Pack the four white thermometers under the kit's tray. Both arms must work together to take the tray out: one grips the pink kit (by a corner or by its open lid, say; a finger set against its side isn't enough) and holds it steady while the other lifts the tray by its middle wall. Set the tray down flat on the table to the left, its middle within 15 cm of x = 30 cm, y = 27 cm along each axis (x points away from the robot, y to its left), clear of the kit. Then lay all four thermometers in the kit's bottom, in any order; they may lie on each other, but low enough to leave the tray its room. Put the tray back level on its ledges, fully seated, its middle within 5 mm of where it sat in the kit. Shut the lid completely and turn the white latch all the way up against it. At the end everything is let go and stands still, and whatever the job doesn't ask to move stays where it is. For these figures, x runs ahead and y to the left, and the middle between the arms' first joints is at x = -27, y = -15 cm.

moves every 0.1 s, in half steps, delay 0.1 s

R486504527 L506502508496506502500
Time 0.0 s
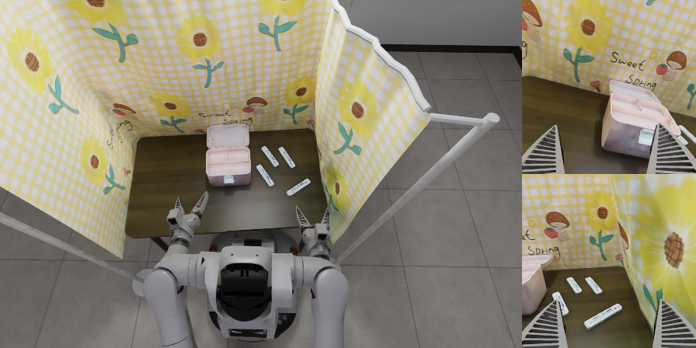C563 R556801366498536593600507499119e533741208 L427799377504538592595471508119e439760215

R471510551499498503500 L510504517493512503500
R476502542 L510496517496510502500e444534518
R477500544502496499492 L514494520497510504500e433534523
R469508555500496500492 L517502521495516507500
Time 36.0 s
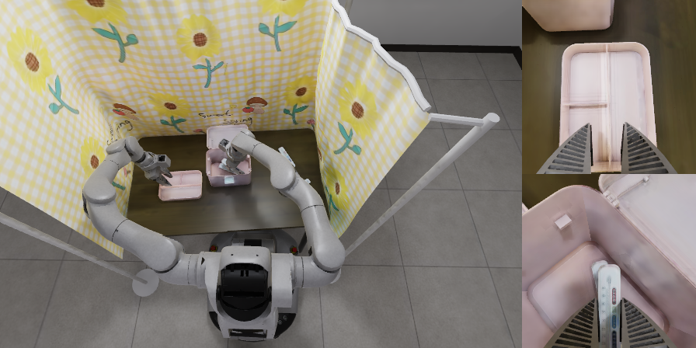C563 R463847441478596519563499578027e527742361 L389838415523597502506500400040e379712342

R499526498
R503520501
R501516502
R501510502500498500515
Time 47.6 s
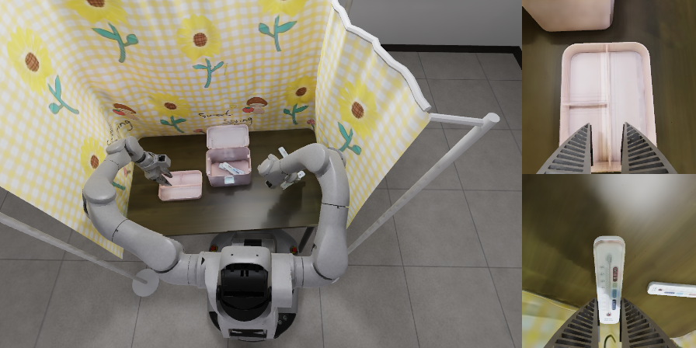C563 R545836422545584531444499583027e558705364 L389838415523597502506500400040e379712342

R460476510
R458478509500496500500
R443474510501494502500
R429468514501492502500
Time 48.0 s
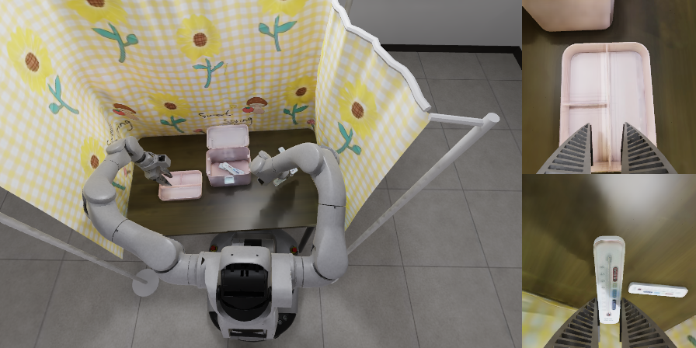C563 R535830425544583534442498581027e553703364 L389838415523597502506500400040e379712342

R457478507
R453480509501496502500e482500500
R441476511501494502500e480502501
R432472515501492502500
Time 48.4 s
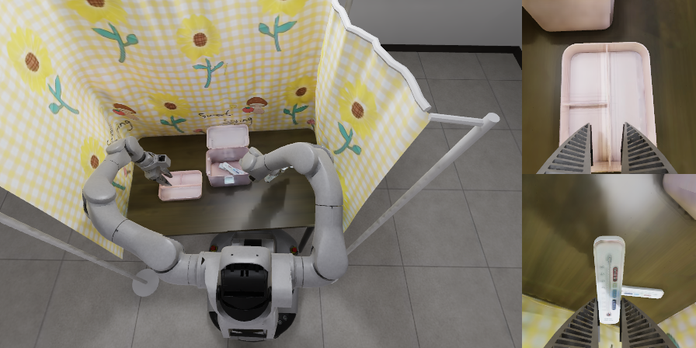C563 R524825427542583536439496579027e547702364 L389838415523597502506500400040e379712342

R454484506
R452484507501494502500
R440480513499494503500
R428474517500492504500
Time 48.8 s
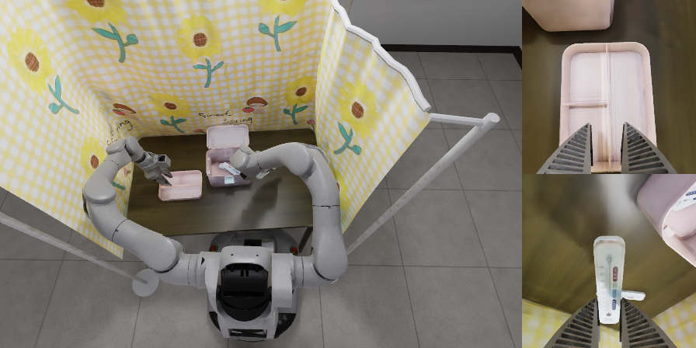C563 R514821429540584538437495577027e543702364 L389838415523597502506500400040e379712342

R452482510501494502500
R453486509499494503500
R439482516500492504500
R426482517498492505500
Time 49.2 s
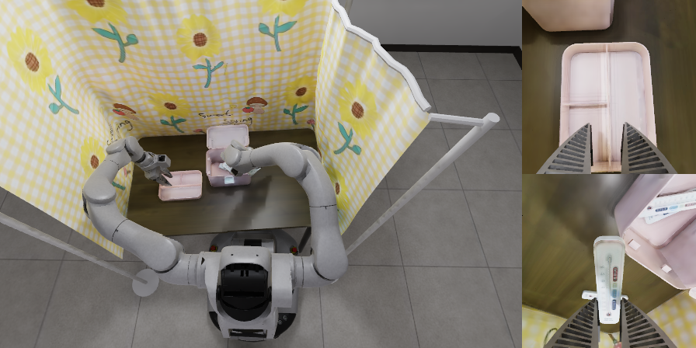C563 R503817432536585539434493575027e538702363 L389838415523597502506500400040e379712342

R451492508497494504500e483520501
R450498511495494504500e487526504
R441504515495494507500
R427504519494492510500
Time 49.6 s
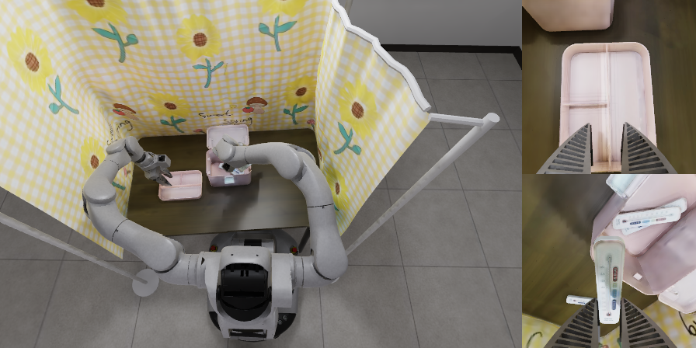C563 R491814436532586539432492573027e534706363 L389838415523597502506500400040e379712342

R449504509495494507500
R452514512495494507500
R440522518492492511500
R429528518490490511500
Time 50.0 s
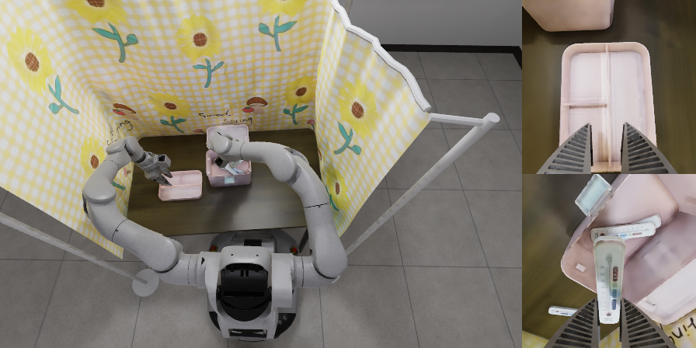C563 R480815440525589537430490571027e530712363 L389838415523597502506500400040e379712342

R455522508493494508500
R474542501494496505500
R478562506495496504500
R483558501497496504500
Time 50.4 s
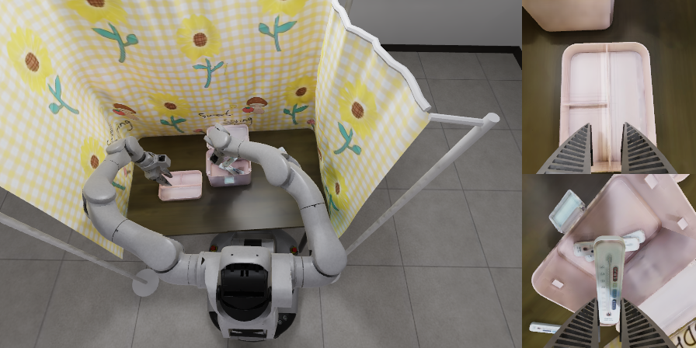C563 R472821443518592534429488569027e525721363 L389838415523597502506500400040e379712342

R497562499
R507570501e498562492
R507562497e498558492
R508568489
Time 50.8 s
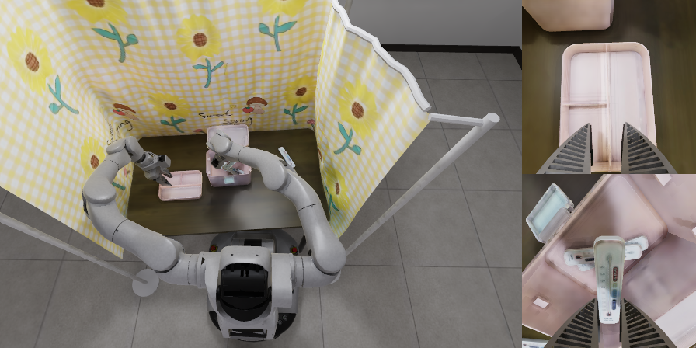C563 R471832444517592535427488567027e524732361 L389838415523597502506500400040e379712342

R511572499
R505550497
R501538493
R502534499
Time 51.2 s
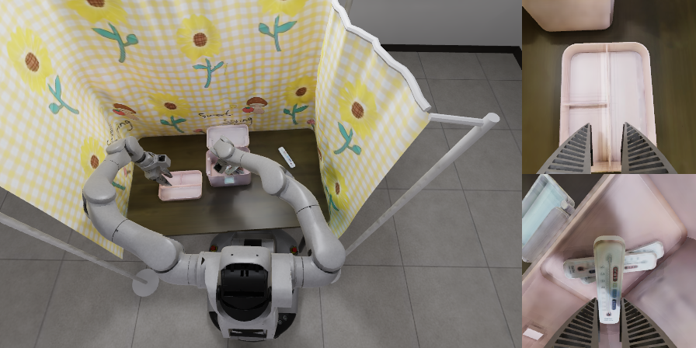C563 R473843444517593534428488569027e523740359 L389838415523597502506500400040e379712342

R504534498
R503526496
R501518497e495526489
R501514497e493524490
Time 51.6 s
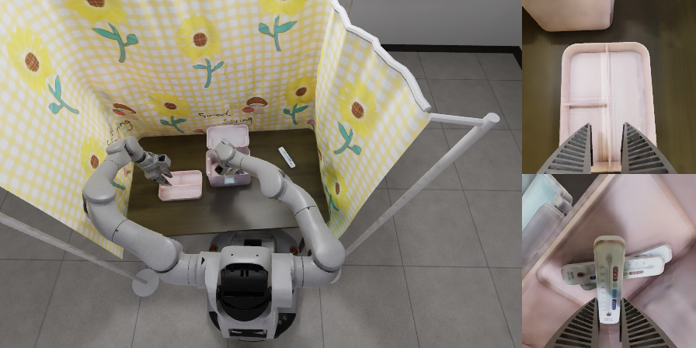C563 R473847445517592534428488568027e522745358 L389838415523597502506500400040e379712342

R503516492496500500515
R502508495497500499515
R494502496500498500510
R494502496
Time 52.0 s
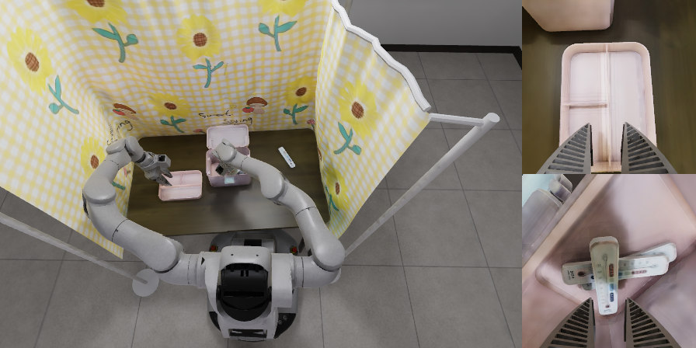C563 R474849444517593533428489568040e521748356 L389838415523597502506500400040e379712342

hold
hold
hold
R496476500
R493456499
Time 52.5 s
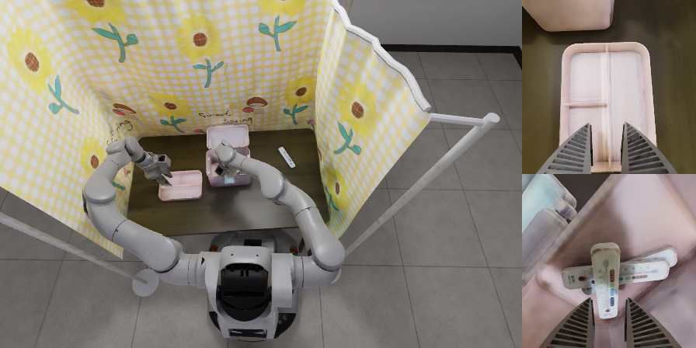C563 R473849444517593534427489568041e521747357 L389838415523597502506500400040e379712342

R493432499
R492418497
R491410500500500500506
R491408500500500500506
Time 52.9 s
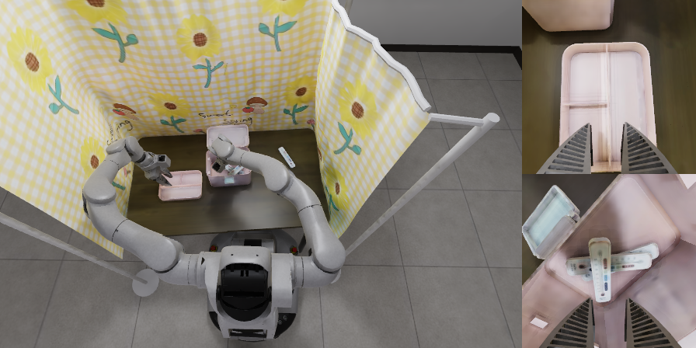C563 R471836443517593534427489567042e524738361 L389838415523597502506500400040e379712342

R488410499500502500506
R488412499
R493448499
R496482497
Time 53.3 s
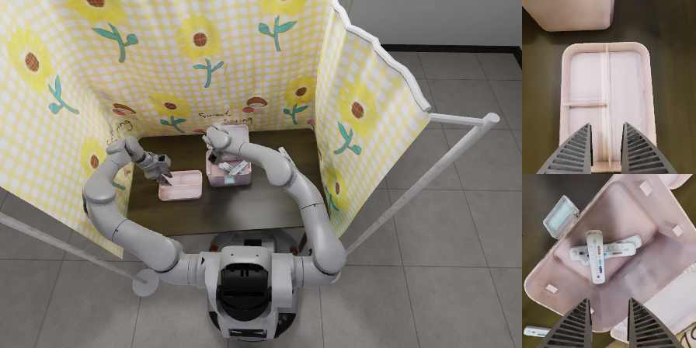C563 R469819443518592534427489568048e525728362 L389838415523597502506500400040e379712342

R499500494
R499500494
R500500496
R500502496
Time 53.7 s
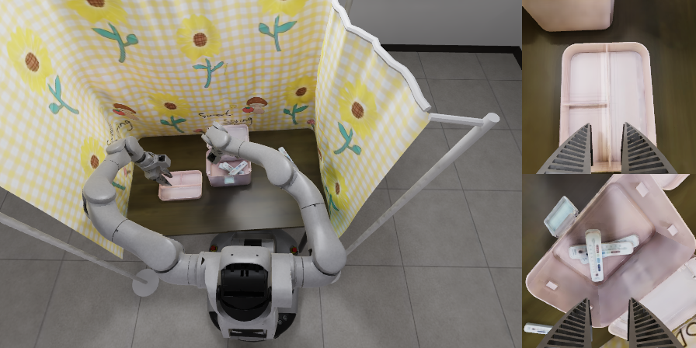C563 R469818443517592534427489568048e525727362 L389838415523597502506500400040e379712342

hold
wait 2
R523490502498494492500
R545480505497486484500
R562480515499482480500
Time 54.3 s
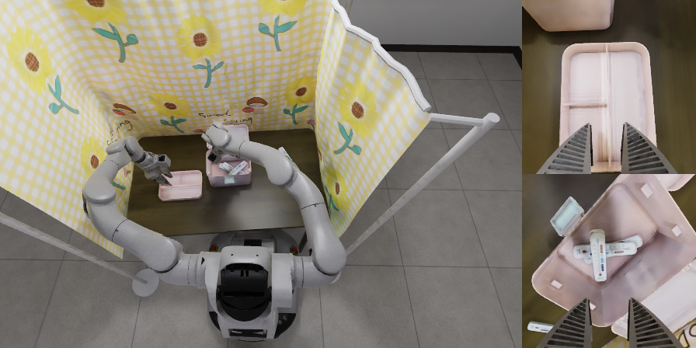C563 R471817443519592533426492566048e526726363 L389838415523597502506500400040e379712342

R569484518499480480500
R571492519500478482500
R572498521501478484500
R570504522501478488500e548456508
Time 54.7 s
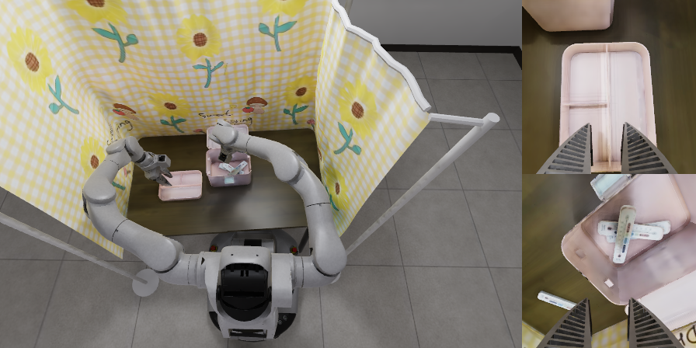C563 R484815445526590535417502555048e532721365 L389838415523597502506500400040e379712342

R571508524500476491500e549454505
R567508524501476493505
R566514522501478493505
R566522522499478494500
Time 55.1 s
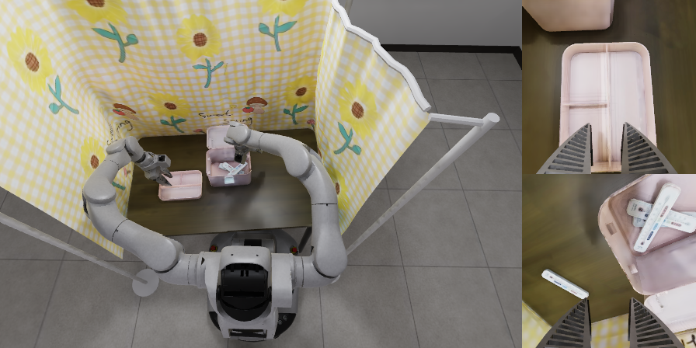C563 R496817449525588540409507542051e543714366 L389838415523597502506500400040e379712342

R566526522500478496500
R565528520501478497500
R564530518499478498500
R564532518499478498500
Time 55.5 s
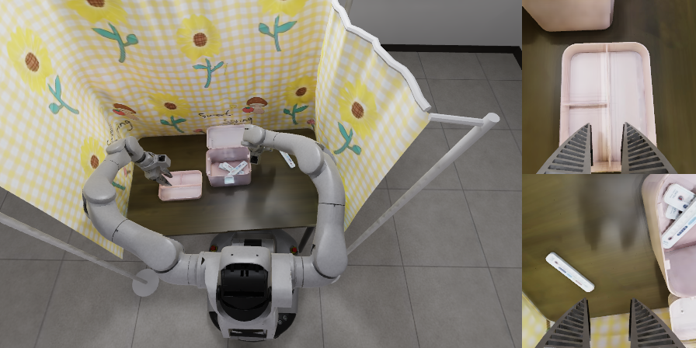C563 R508822454520587544404508527053e553712366 L389838415523597502506500400040e379712342

R564534518497480499500
R561536517497480499500
R561538517497480499500
R557540513496482500500
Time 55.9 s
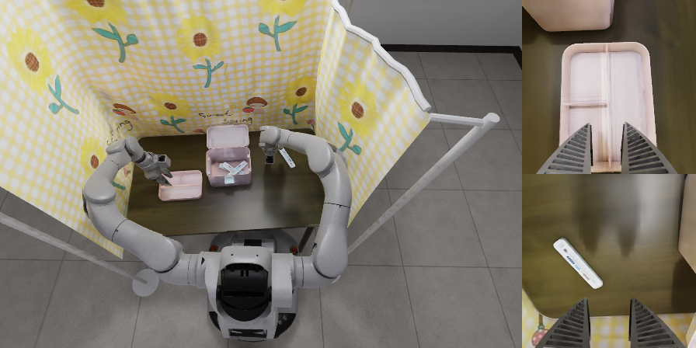C563 R518828459513587547401508512053e562712365 L389838415523597502506500400040e379712342

R551536509496484502500
R537528502497490499500
R531524501497492499500
R528524502497492499500
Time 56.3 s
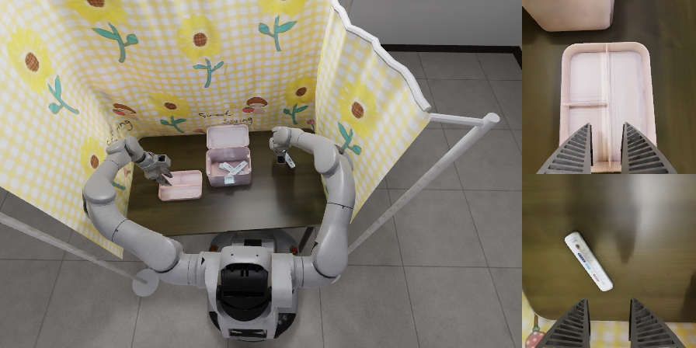C563 R525832461507588547400507503053e567714364 L389838415523597502506500400040e379712342

R529522500497494499500
R521520499497494499500
R521518499497494499500
R521518497
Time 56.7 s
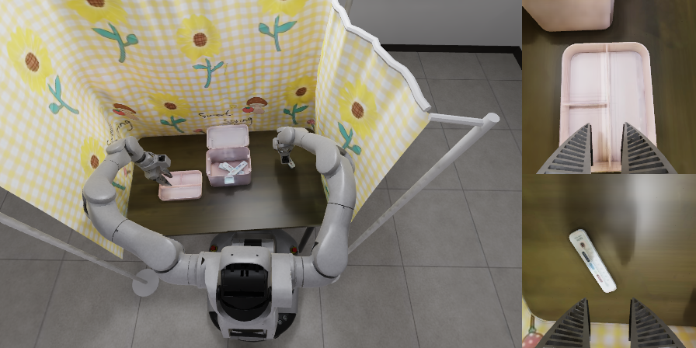C563 R528835463504588547400506498053e568715364 L389838415523597502506500400040e379712342

R518514496
R515514495496496497500
R518514496496494497500
R518514496
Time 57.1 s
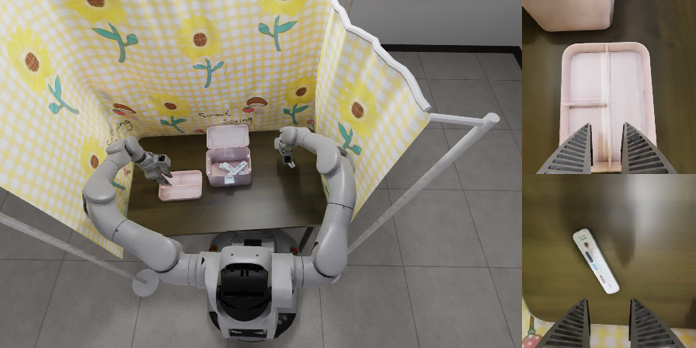C563 R530836463503589546400506496053e569716363 L389838415523597502506500400040e379712342

R515514495
R515514495499496498500
R513512494
R511510495
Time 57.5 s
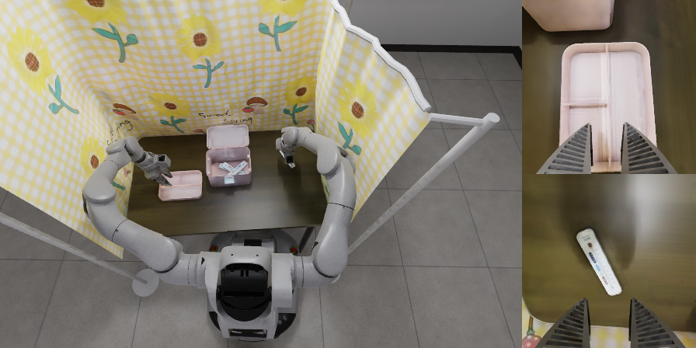C563 R531837463503589546400506494053e569717363 L389838415523597502506500400040e379712342

R508506498
R508506498
R507506497
R507506497
R505506497
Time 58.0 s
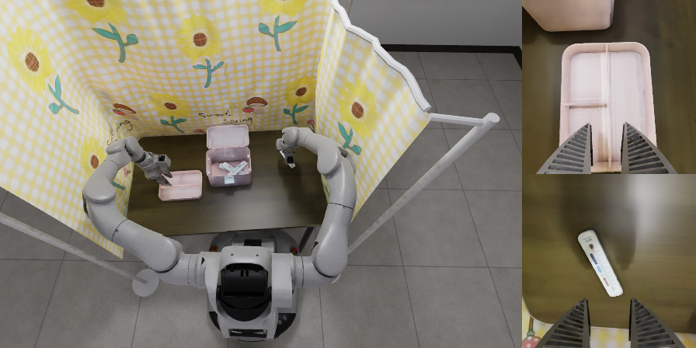C563 R532837463503589546400506494053e569717363 L389838415523597502506500400040e379712342

R504504498
hold
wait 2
R502526508496492497500
R501550517494484496500
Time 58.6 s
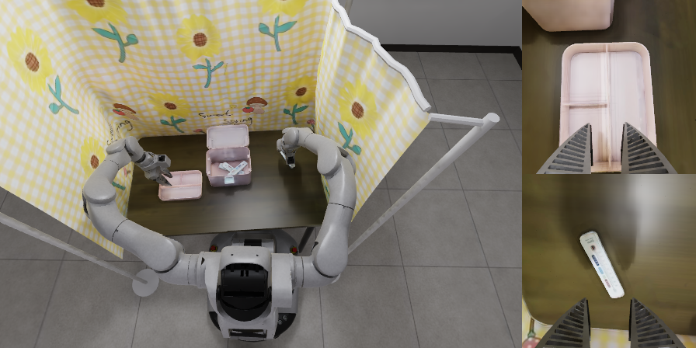C563 R533839464503589546400507493053e568718364 L389838415523597502506500400040e379712342

R499564512492484497500
R497564508492486497500
R496554506495492498500
R495544503
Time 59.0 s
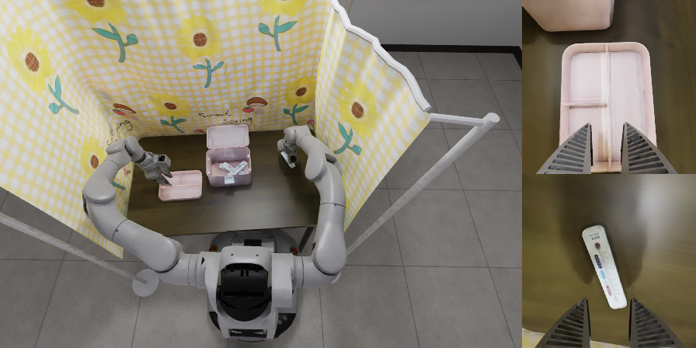C563 R533849468500590543402508483053e561730365 L389838415523597502506500400040e379712342

R496534502
R497528499
R497522499
R499516498
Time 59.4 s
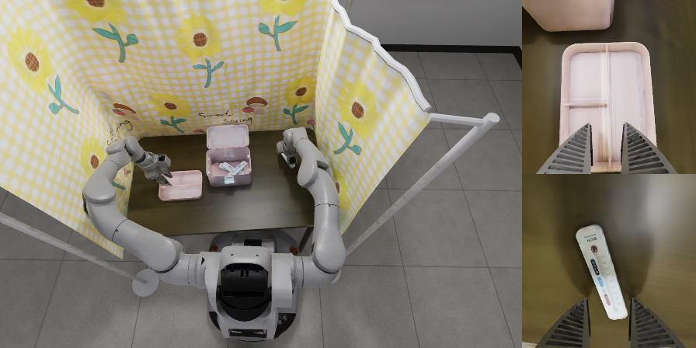C563 R533854469500591542402508482053e557739364 L389838415523597502506500400040e379712342

R498514496
R498510496
R498506496499498498462
R498504496499498498462
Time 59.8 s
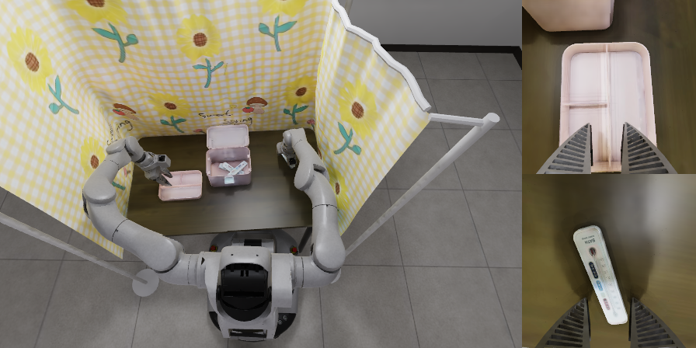C563 R533856469500591542402508482043e555743364 L389838415523597502506500400040e379712342

R498502496500500500481
R498502496498500501487
R498502496498500501487e496510497
R498504496500500500487
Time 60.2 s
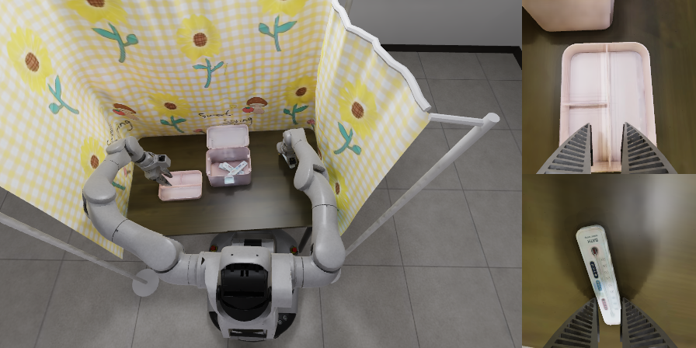C563 R533856469500591542402509481029e555742364 L389838415523597502506500400040e379712342

R496476495
R496450497e525444510
R495420504e524432508
R502402513
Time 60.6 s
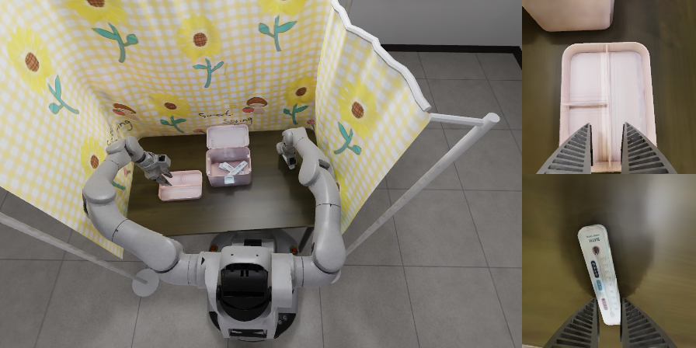C563 R532852467500591541402509481028e558736365 L389838415523597502506500400040e379712342

R501432511
R496468511
R495490504
R495492503
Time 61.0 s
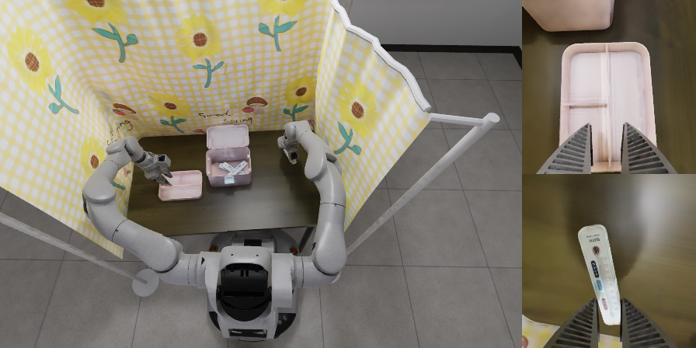C563 R533843468500591542402509481028e561728365 L389838415523597502506500400040e379712342

R495492504
R494492505
R495494503
R496498502
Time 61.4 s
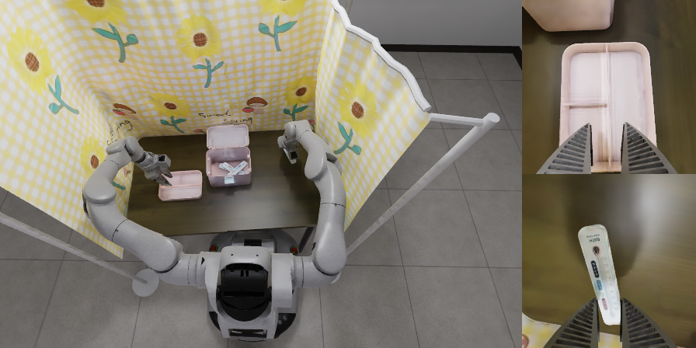C563 R533842468500591542402509481028e561728365 L389838415523597502506500400040e379712342

hold
hold
hold
hold
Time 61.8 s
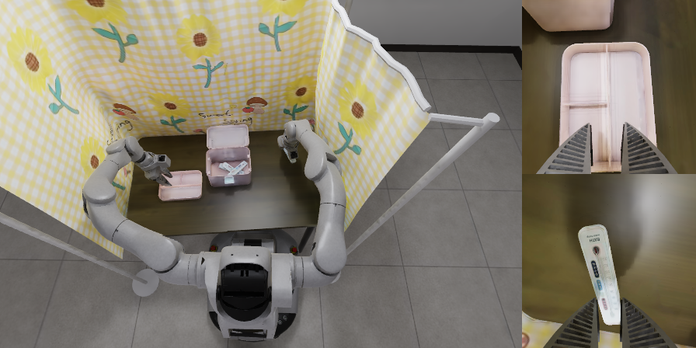C563 R533841469500591543402509481028e561727365 L389838415523597502506500400040e379712342

R471482490499492498506
R444464480500484496500
R421442478504476494500
R413430480505474493500
R420436485506478495500
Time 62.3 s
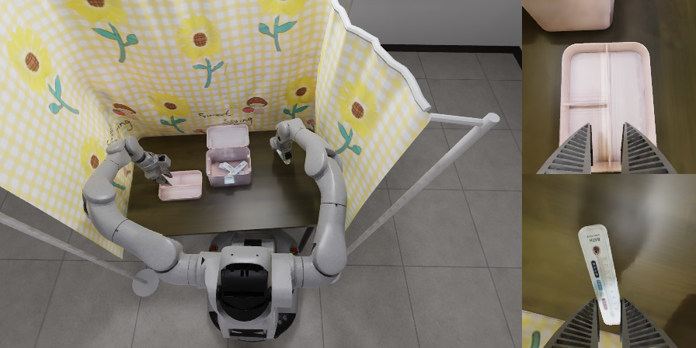C563 R520835463497591541405511470028e560720366 L389838415523597502506500400040e379712342

R433448490506482495500
R440456491505482496500
R459468497504488498500
R461470492504488498500e493488499
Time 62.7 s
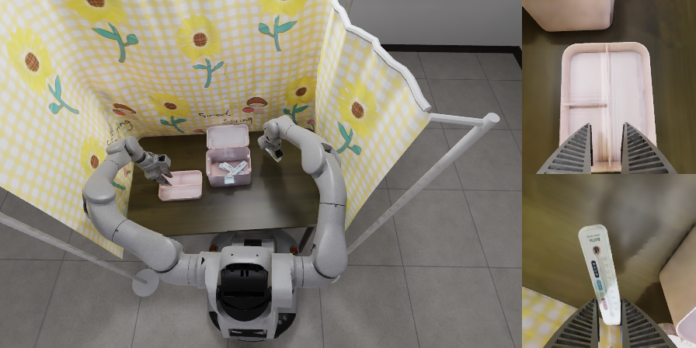C563 R506826459494590543410514458028e556711365 L389838415523597502506500400040e379712342

R448468485503484496500
R445466482503484496500
R462476489503488496500
R457476489502488499500
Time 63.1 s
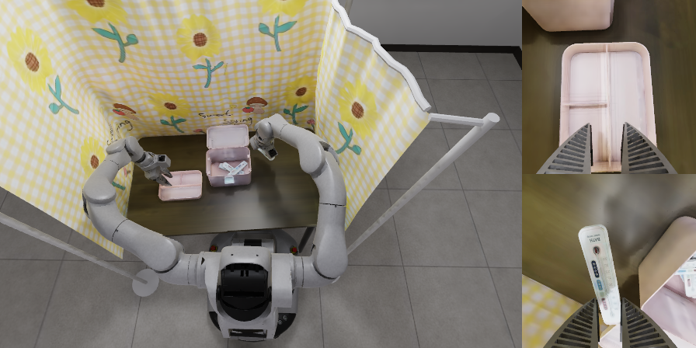C563 R496821456491590544415516450028e553708365 L389838415523597502506500400040e379712342

R446474484502484499500
R436472482502482499500
R457480489502488499500
R456486488500488500500
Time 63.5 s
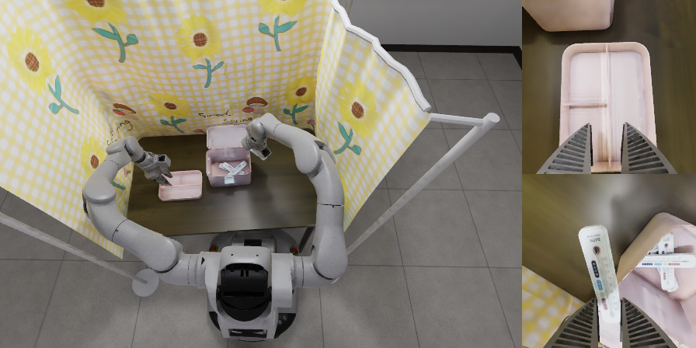C563 R485816452486589543420516442028e549705365 L389838415523597502506500400040e379712342

R443488483499486503500
R431486482499484503500e477512502
R455490490499488503500e483512501
R461512483495490504500
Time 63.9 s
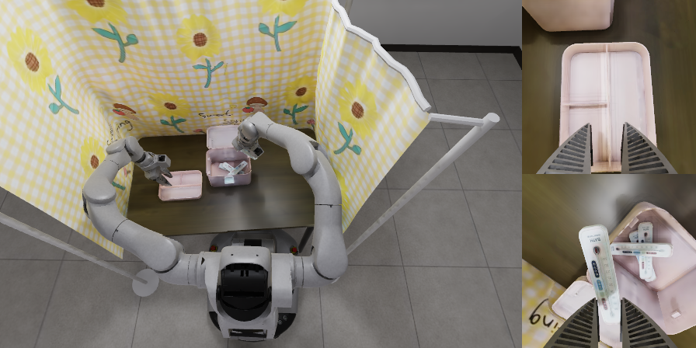C563 R473813449480589541426514434028e545706365 L389838415523597502506500400040e379712342

R451522481494488505500
R440526480492488506500
R458520487494492505500
R464532484494492505500
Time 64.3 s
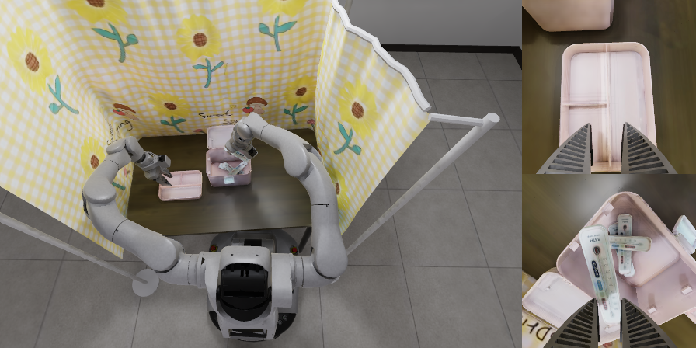C563 R462816445473590534431507428028e540710365 L389838415523597502506500400040e379712342

R459546484494490505500
R462548485494492505500
R485560492
R504572498e505558502
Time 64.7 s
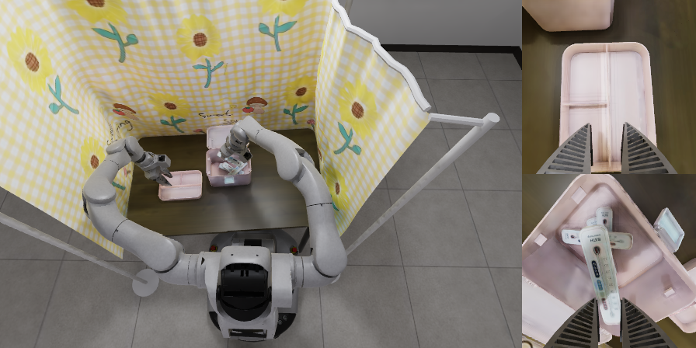C563 R454824441468590528435501424028e536718365 L389838415523597502506500400040e379712342

R509562500e507550501
R510564497
R514570502
R515552504
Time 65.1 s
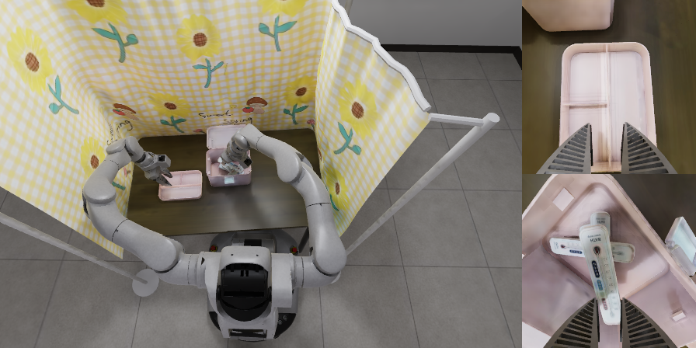C563 R455836440467590528435500424028e536726365 L389838415523597502506500400040e379712342

R511538504
R510536506
R510534502
R508526503
